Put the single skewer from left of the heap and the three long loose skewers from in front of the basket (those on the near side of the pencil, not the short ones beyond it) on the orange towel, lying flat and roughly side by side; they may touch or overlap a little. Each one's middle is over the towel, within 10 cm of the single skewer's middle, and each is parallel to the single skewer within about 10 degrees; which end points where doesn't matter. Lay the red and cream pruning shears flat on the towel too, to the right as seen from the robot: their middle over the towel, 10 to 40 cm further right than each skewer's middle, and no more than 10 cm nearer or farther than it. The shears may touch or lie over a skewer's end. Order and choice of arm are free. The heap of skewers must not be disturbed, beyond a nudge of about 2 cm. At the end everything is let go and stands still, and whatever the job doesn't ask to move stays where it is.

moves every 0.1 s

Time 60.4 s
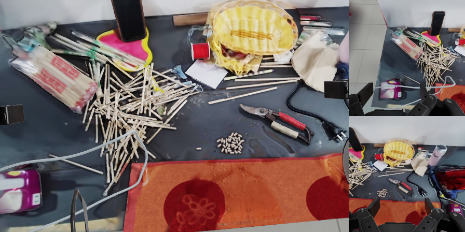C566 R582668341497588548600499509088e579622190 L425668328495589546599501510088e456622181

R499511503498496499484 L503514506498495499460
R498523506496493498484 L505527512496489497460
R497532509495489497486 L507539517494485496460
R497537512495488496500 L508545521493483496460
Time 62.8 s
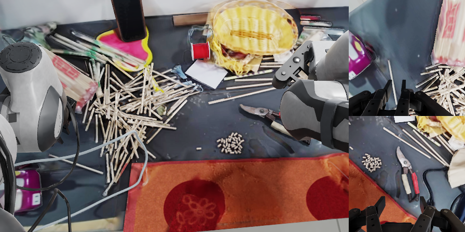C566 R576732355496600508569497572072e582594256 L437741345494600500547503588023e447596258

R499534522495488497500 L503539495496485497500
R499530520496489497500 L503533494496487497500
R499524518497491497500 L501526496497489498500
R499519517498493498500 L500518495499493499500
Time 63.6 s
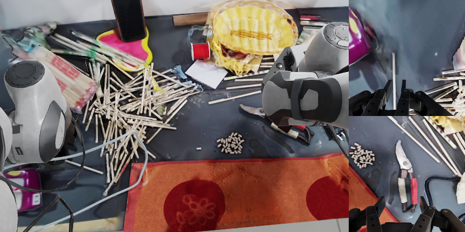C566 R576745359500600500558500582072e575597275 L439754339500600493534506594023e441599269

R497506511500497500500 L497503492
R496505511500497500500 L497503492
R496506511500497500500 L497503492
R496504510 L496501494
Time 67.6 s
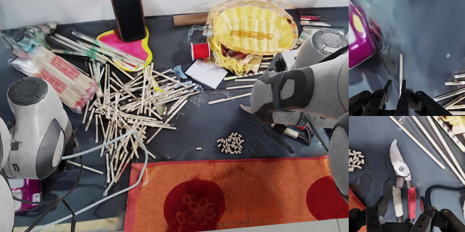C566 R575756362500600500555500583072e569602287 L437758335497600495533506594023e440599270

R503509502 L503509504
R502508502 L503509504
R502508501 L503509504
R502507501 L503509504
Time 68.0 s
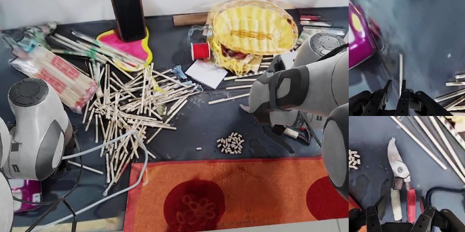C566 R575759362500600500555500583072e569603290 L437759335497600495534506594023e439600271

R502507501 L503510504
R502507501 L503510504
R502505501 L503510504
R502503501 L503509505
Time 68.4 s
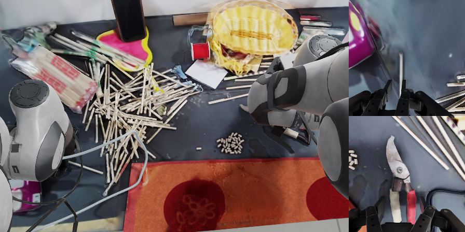C566 R575761362501600500555500583072e568604291 L437760335497600495534506594023e439600271

R502501501 L503507505
L502507505
L502506505
L502506505
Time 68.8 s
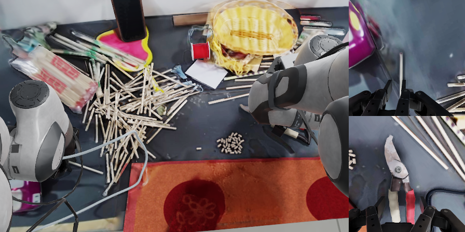C566 R576761363500600500555500583072e568605292 L437760334497600495533506594023e439600272

L502506505
L502506505
L502506505
L502506505
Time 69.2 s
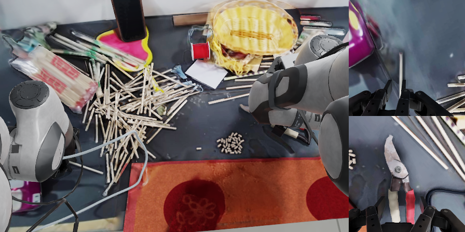C566 R576761363500600500555500583072e569605292 L437761335498600495533505594023e438600272

L502504505
L501503504
L501503503
L501502502
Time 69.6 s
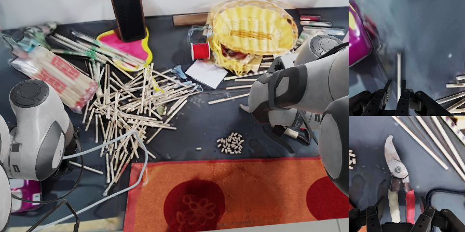C566 R576761363500600500555500583072e569605292 L438761336498600495533505594023e438601273

L501502502
L501503501
L501502501
L501502501
L501502501
L501502501
L501502501
L501502501
L501502501
L501502500
L501502500
L501502499
L501502499
R499500499500500500460 L501502499499501500477
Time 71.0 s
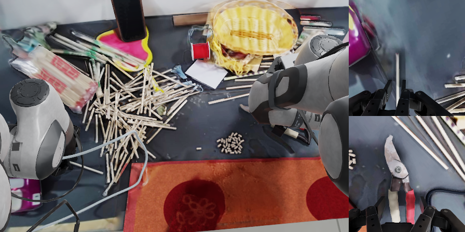C566 R576761363500600500555500583070e569605292 L438761336498600495533505594022e438601273

R499500499500500500460 L501501499499501500477
R499500499500500500460 L500501499499501500479
R500500499500500500460 L499501497499500500489
R500496499500500500460 L499497496
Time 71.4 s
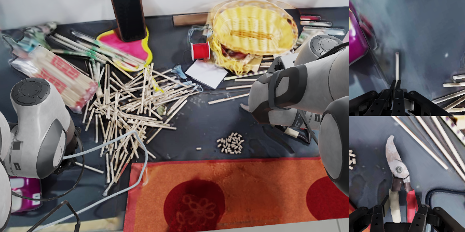C566 R576761363500600500555500583054e569605292 L438761337498600496534505594005e438601274

R500493499500500500460 L499493496
R499482499500500500460 L499485496
R499472499 L499476496
R499468498 L499476496
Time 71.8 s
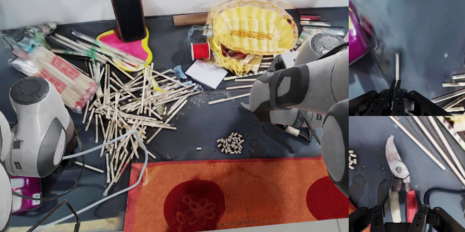C566 R576759364500600500555500584054e569604290 L438760337499600496533505594005e438601273

R499470497 L498478495
R499475495 L498483494
R499480493 L498487492
R500483493 L499490492
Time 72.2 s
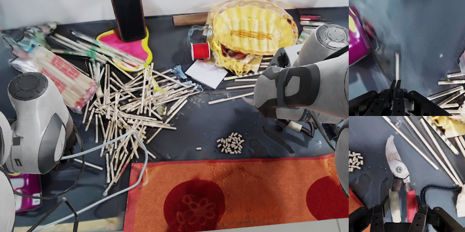C566 R576753364500600501555499584054e571601285 L438758338498600496533504594005e440600271

R500484493 L499490491
R500485494 L499490491
R500487494 L499490492
R499490494 L499490492
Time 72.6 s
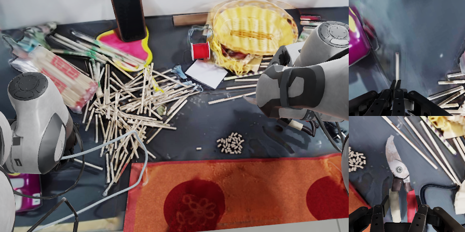C566 R576750364500600501555500584054e572600283 L438758338498600496533504594005e440600271

R500492494 L499490492
R500493495 L499490492
R500493495 L499490492
R500493495 L499491493
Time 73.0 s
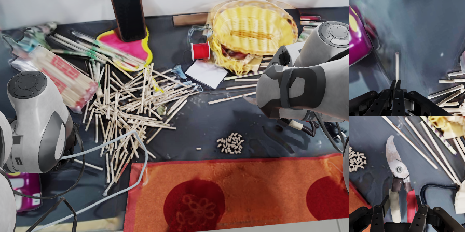C566 R576750364499600501555500584054e572600283 L438757337499600495533505594005e440599270

R500493495 L498493494
R500493495 L499496494
R500493495 L499499495
R500494496 L500500496
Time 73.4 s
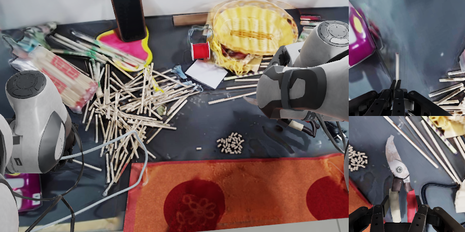C566 R576749363500600500555500583054e572600282 L438755336498600495534505594005e441598268

R500495498 L500501497
R500498499 L500501498
L500500498
L500500498
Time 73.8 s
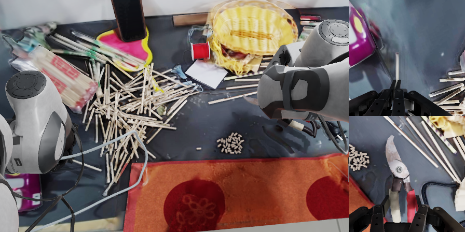C566 R576748363500600500555500583054e573599281 L438755336498600495534506594005e441598268

L500500498
L500501498
L500501498
L500500498
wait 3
R501500495500499500490 L500494512
R502500489500497500490 L500488525
R502500489 L500488526
R502499489501496500490 L508482530501496500496
R502497489501496501490 L516477530501492499496
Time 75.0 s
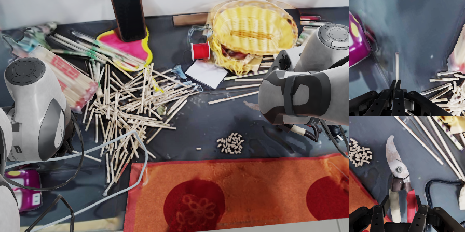C566 R576749359501600498554501584054e573599280 L438751342498600495532505594005e442598267

R502497489502495501490 L523472532501488499496
R501497492502496501490 L520476527501489500496
R502497491502495501490 L523474525501488500496
R503497491502494501490 L525473523501486500496
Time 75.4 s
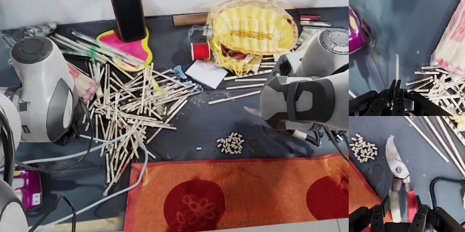C566 R577749356501600497552502586054e574598278 L444743349499600497523503597005e445597265

R504497489503494501490 L528470524502484500496
R503497491503495501490 L523475521501486500496
R503497489503494501490 L527476520501485500496
R504497488503493501490 L531477520501484500496
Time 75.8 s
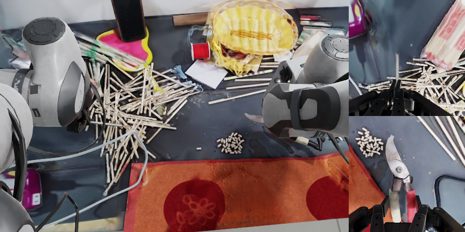C566 R577749352501600497548502588054e575597275 L452735354499600498510502599005e448596262

R505497486503492501490 L536476521502482499496
R505497489503494501490 L530481518502485499496
R505497489503494501490 L533485516501490500496
R505497488504493501490 L536488514500493500496
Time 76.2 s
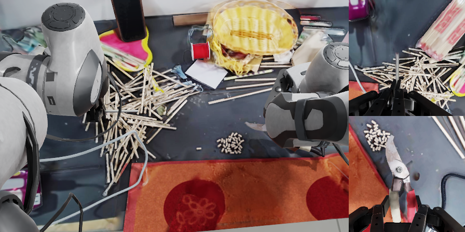C566 R578749348501600496544503590054e577596272 L462729358500600500499500600005e450596260

R506497487504492501490 L542489514500495500496
R506497489504494502490 L535492513500496500496
R506496489503494502490 L537496512499496500496
R506496488503493501490 L539500511499496500496
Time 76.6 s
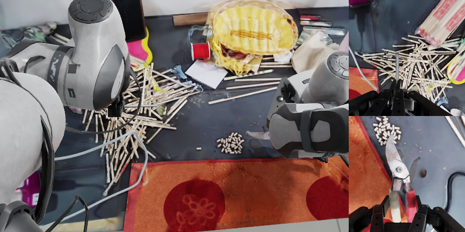C566 R579749343501600497539503592054e578596269 L474726359500600501497499600005e452596260

R506496487504493501490 L544502511499496500496
R505496490504494501490 L537504512
R505496489504494502490 L537506511
R506496488504493502490 L538507510
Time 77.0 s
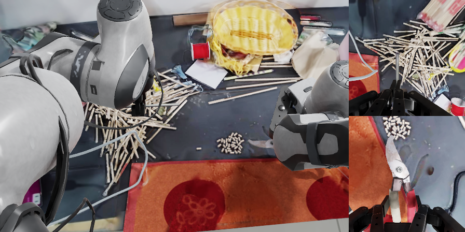C566 R579749338501600497534503594054e580595265 L486725359501600500496500600005e453597262

R506496487503493502490 L543508510
R506496490503494501490 L535508510
R505496490504494501490 L534511503
R505497489504493501490 L532514496
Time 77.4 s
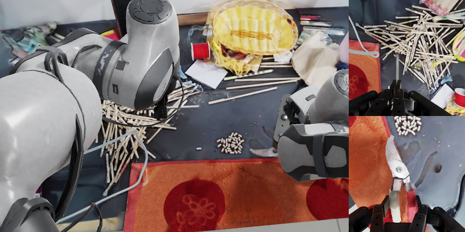C566 R580749334501600497530503595054e581595261 L498726357501600500496500600005e454598265

R506497488504493501490 L535517489500497501496
R505497491504494502490 L528515493
R505498492504494502490 L522518486501498501496
R505500492504494502490 L516521480502498501496
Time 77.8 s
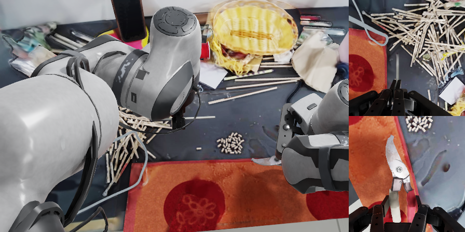C566 R581750329501600497525503597054e583594258 L506729351501600497495503600005e455598265

R505502491503493501490 L515525473502497501496
R505501494503494501490 L512521478503497501496
R505501494504494501490 L510520475503497501496
R506501494504494501490 L509519472504498501496
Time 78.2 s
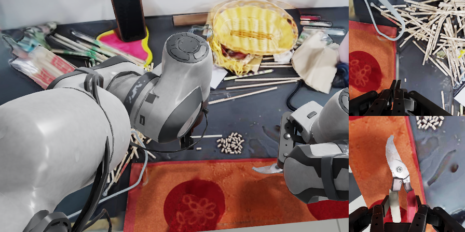C566 R582751326501600497520503598054e583594256 L510735341500600496495504600005e457598264

R506502492504494501490 L509519467504498500496
R505501494503495502490 L507515473504497500496
R505502496503495502490 L508514471504497500496
R505504498504496501490 L510514470504497499496
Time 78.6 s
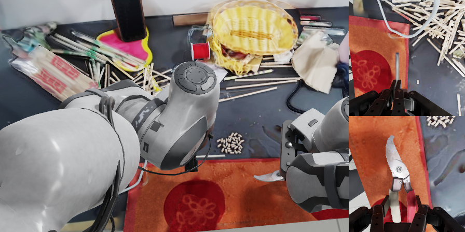C566 R582752322501600497516503599054e584594255 L512740331499600497495503600005e458597262

R505505498504496501490 L512516465504497499496
R503505499504497501490 L510514471504497499496
R501507500503499501490 L510518473503497499496
R498507502503500501490 L510521476503496499496
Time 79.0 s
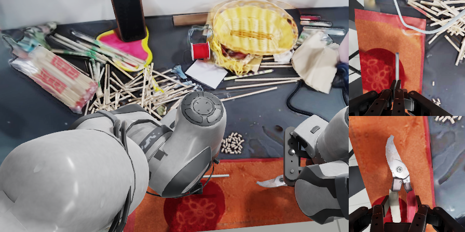C566 R584754320501600497513503599054e588595256 L514745320499600497494503600005e460597259

R498507504503500501490 L510524478503497498496
R500508505 L511525480503498498496
R501507505 L511520486502498498496
R503507505 L511520492
